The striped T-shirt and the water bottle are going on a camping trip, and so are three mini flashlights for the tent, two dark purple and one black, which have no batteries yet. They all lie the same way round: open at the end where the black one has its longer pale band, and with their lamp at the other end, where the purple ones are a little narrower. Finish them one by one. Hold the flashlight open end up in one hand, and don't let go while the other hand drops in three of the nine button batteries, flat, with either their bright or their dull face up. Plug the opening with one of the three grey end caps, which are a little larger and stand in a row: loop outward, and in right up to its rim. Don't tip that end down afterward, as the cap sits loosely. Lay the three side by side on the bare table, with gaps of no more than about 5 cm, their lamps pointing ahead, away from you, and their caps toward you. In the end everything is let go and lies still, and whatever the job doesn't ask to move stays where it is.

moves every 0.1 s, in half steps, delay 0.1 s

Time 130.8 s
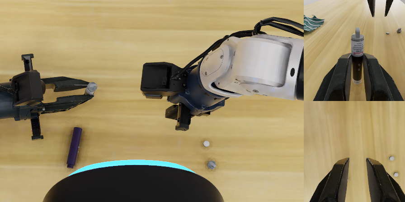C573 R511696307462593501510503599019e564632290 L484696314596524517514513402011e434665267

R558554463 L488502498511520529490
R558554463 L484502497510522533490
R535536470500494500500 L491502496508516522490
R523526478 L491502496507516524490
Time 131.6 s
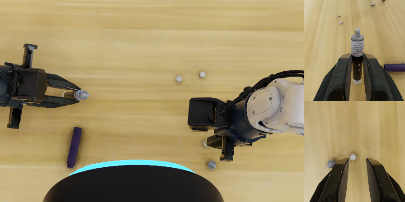C573 R523705302462592504509500600019e572635282 L478698312583556500484524404011e430657271

R503508486 L482504498511524537490
R503508486 L480504498511524537490
R503508486 L478504500513522537490
R500506490 L480504500513522537490
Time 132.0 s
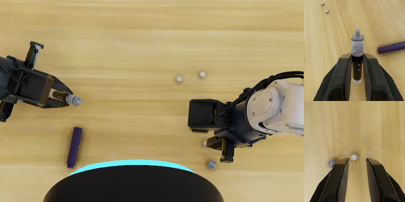C573 R523706300462592502508501600019e572635282 L474699311566575493462525411011e428652274

R499504494 L480504500513522537490
L477504502513524537490
L475504501513524535490
L473504503513530529490
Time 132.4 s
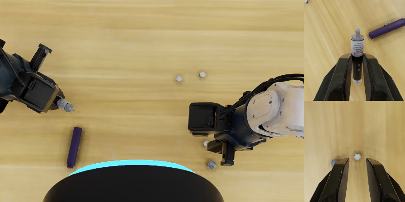C573 R523706300462592502508502600019e572635282 L471700311549587491447521418011e428650276

L471504500510536522490
L471506502509542516490
L469506502509542516490
L469508502509542516490
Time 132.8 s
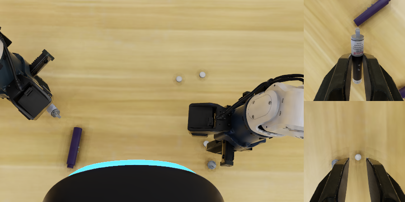C573 R523706300462592501508502600019e572635282 L465702310534593485425517436011e430648279

L469508502509542516490
L471508502509544516490
L469508504509544516490
L471508504509544516490
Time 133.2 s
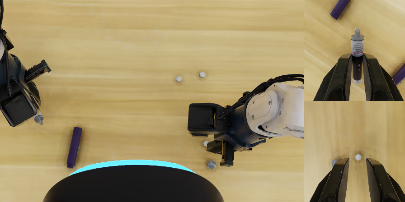C573 R523706300462592501508502600019e572635282 L461704310522596483411513456011e432648281

L469510502507542516490
L471508502507542516490
L473508505509542514490
L481504504506528509490
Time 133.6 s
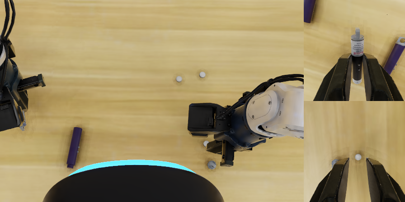C573 R523706300462592501508502600019e572635282 L455706309509598482402505480011e433648283

L485506505509522508490
L491508504513520507490
L493508505515522505490
L496506507518516504490e488494489
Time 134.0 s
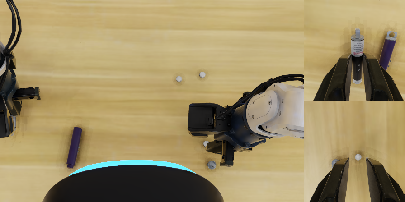C573 R523706300462592501508502600019e572635282 L453709309502599486400501493011e433648283

L498508508518512502490
L499510504518508502490
L504510503516508499490
L504500511513504498490
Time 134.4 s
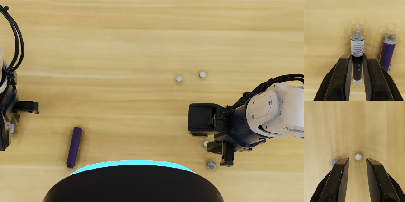C573 R523706300462592501508502600019e572635282 L452711307500600494400500500011e431648280

L504494513509502498490
L504494513
L504494511
L502494511
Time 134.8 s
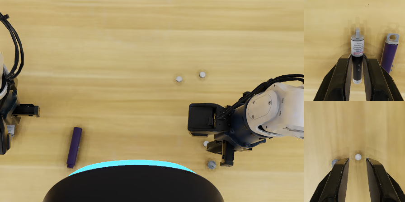C573 R523706300462592501508502600019e572635282 L452711308500600496400500501011e430648279

L502494509
L502496509
L501496506
L499498504
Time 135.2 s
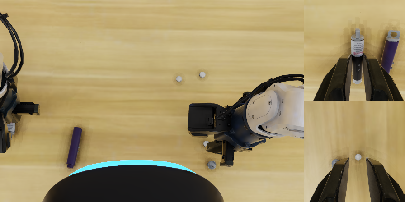C573 R523706300462592501508502600019e572635282 L452711309501600497400501501011e430648279

hold
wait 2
L500500500500500502514
L500500500500500502510
L500500500500500500507
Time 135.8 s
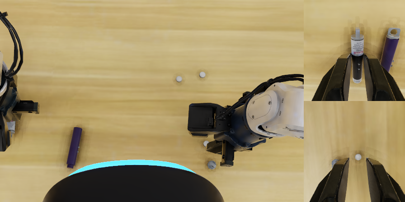C573 R523706300462592501508502600019e572635282 L452710309501600498400501501021e430648279

hold
hold
hold
L501502484
L500502469
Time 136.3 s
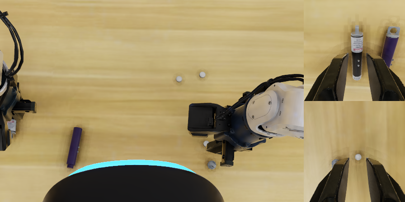C573 R523706300462592501508502600019e572635282 L452711309501600498400501501021e429648278

L503502456
L505498452
L510498459
L508496469
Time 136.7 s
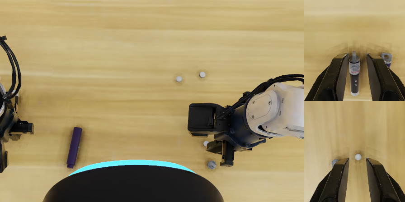C573 R523706300462592501508502600019e572635282 L452711301500600497400500501021e427648274

L505498483
L502498492
L502498498500500500479
L500500498498498500479
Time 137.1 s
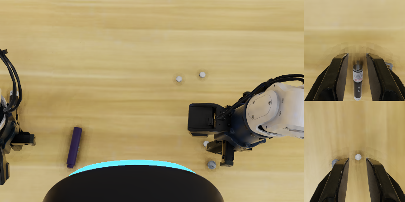C573 R523706300462592501508502600019e572635282 L453711299501600498400501501009e425648272

L500500498498498500491
hold
hold
hold
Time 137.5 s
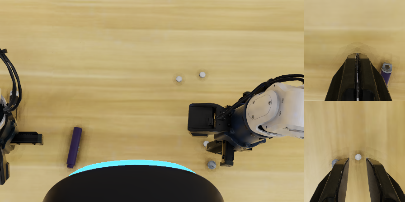C573 R523706300462592501508502600019e572635282 L453711299501600498400501500000e425648272

L501500504
L500500510
L499500514
L498502512
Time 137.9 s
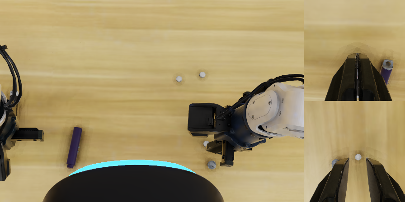C573 R523706300462592501508502600019e572635282 L453711301501600498400501499000e426647272

L500484502
L500464492
L506462491496490497540
L515472497493476493540
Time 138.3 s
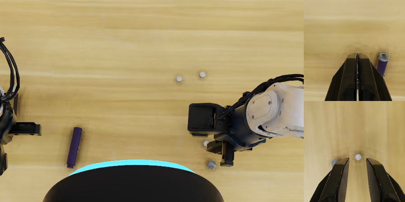C573 R523706300462592501508502600019e572635282 L453706300501600496400501497020e425646273

L516484501490464488534
L514490503488458487514
L509492504488456489500
L511494504488456489500
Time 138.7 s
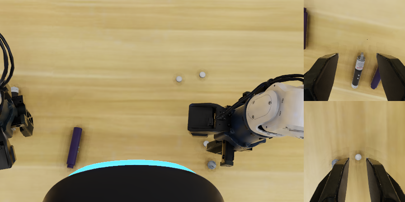C573 R523706300462592501508502600019e572635282 L455704300508599491403506476044e425645273

L512496502488456489500
L512496502488456489500
L514494503488456487500
L511494504490454488500
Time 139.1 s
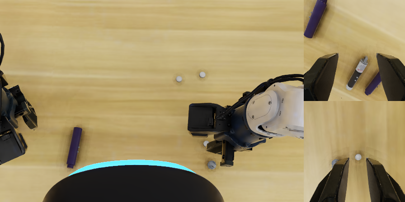C573 R523706300462592501508502600019e572635282 L458704300518598487413509452044e425645272

L511494504490454490500
L513494505490456490500
L515492505488458487500
L513492505488456487500
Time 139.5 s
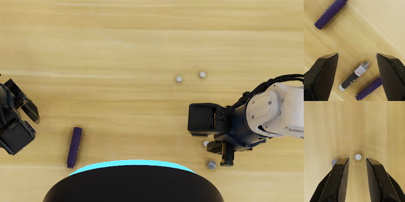C573 R523706300462592501508502600019e572635282 L460703300527595485429509430044e424645271

L513494505490456488500
L513494505490456490500
L513494505490456490500
L514494503490456488500
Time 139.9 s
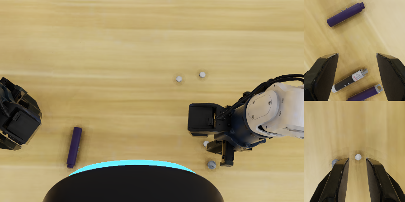C573 R523706300462592501508502600019e572635282 L462703300538592487453507412044e423645269

L514494503490456488500
L516494503490456488500
L513494505490456490500
L512496502490456490500
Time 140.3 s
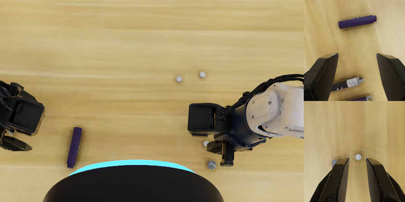C573 R523706300462592501508502600019e572635282 L465702300546588491475503403044e423645266

L514496503494456491500
L514496503498456491500
L514496503501456494500
L514496503503454496500
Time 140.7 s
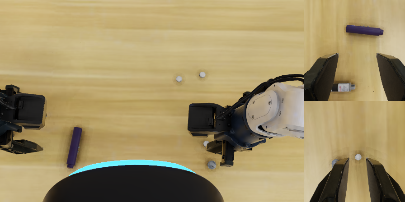C573 R523706300462592501508502600019e572635282 L468702300552586503506500400044e422645263

L514496501503454496500
L513498498503456496500
L513498498505456497500
L512498500505456497500
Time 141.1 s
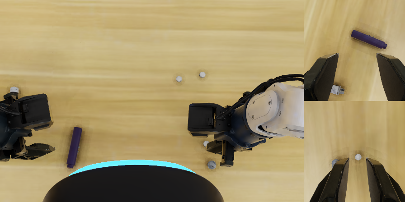C573 R523706300462592501508502600019e572635282 L470702300551584516530501404044e421645260

L511498498505454497500
L511500496505454497500
L515500495503456496500
L515500497505456497500
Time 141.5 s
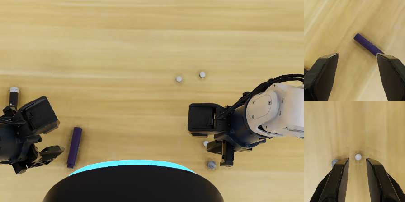C573 R523706300462592501508502600019e572635282 L472702300546583532555501417044e421648256

L511500494503456496500
L510502492503456496500
L511500494503456496500
L512502490503456496500
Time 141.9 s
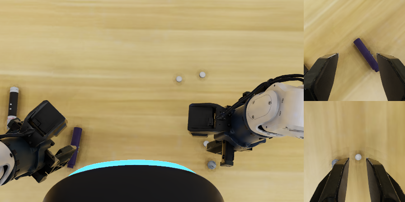C573 R523706300462592501508502600019e572635282 L475702300538581545576501435044e423654253

L510502490502456498500
L510502490502458498500
L514500491503458496500
L513504484501458496500
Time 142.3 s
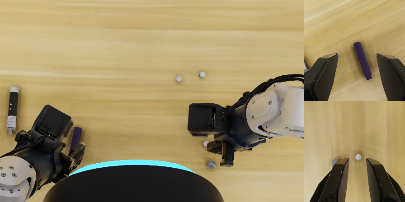C573 R523706300462592501508502600019e572635282 L476703300525579556591501458044e427662250

L511504486501472496500
L504502489498488498500
L502500492
L505500493
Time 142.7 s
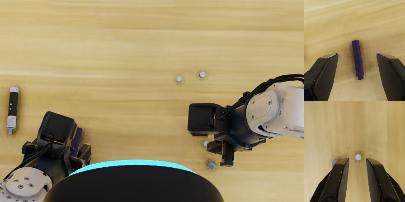C573 R523706300462592501508502600019e572635282 L477703299519579559595499470044e431666248

L505500493
L505500493
L505500493
L503500496
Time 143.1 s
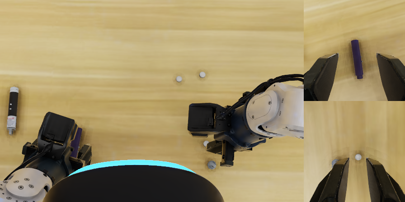C573 R523706300462592501508502600019e572635282 L477703298520579558595499470044e430666248

hold
hold
hold
L499514504500496500483
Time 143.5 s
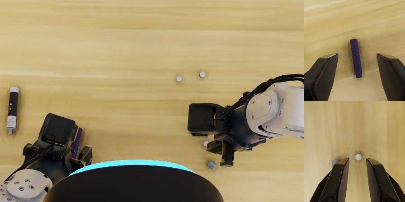C573 R523706300462592501508502600019e572635282 L477703298520579558595499470044e431667248

L500526508500492500483
L495536513502490502491
L496538511502492502500
L494536509
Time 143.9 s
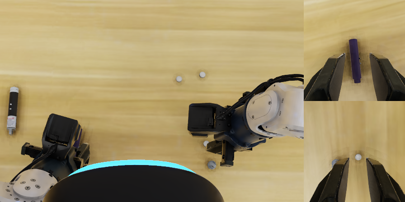C573 R523706300462592501508502600019e572635282 L478708299517579559597498474028e433668247

L496530507
L497518505
L498510502
L498504500500500502472
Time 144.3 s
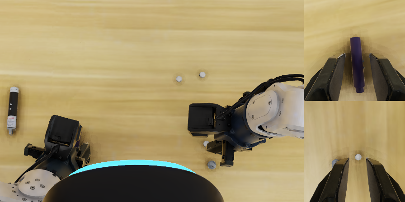C573 R523706300462592501508502600019e572635282 L478711300516579559597499475028e434669247

L498502500500500502472
L498502502500500502486
L498502502500500500488
L500502500500500500488
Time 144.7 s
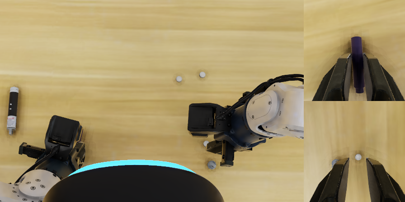C573 R523706300462592501508502600019e572635282 L478711300516579560597499475013e434669247

L498502500500500500488
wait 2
L500492502500508502490
L501484506500516502490
L504484511500530500490
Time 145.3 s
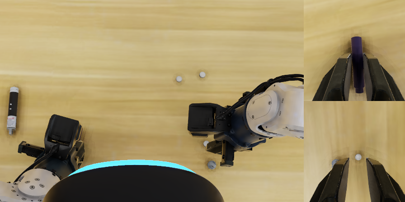C573 R523706300462592501508502600019e572635282 L477710301519579559595501469013e432667249

L511488515499540496490
L511494516498544498490
L509498518498544498490
L507500516500544500490
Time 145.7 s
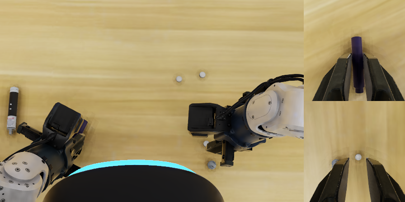C573 R523706300462592501508502600019e572635282 L479709303533579552585499448013e428663254

L505500517500544500490
L507500518500544500490
L502500519502544500490
L504500519502544500490
